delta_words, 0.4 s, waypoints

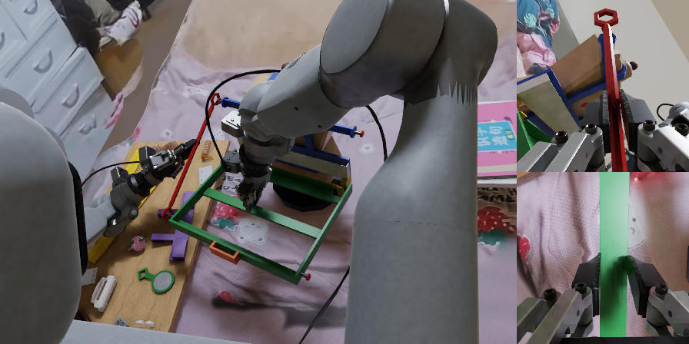R -175 718 539, -28 96 4, 52 11 85, 24. L -299 631 684, 89 -33 30, -22 -91 -36, 10. Camera 860, -16 74 66, 98 22 0

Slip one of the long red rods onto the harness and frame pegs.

R right 0 tipaway 0 close 24 L right 13 near 9 tipaway 0 close 10
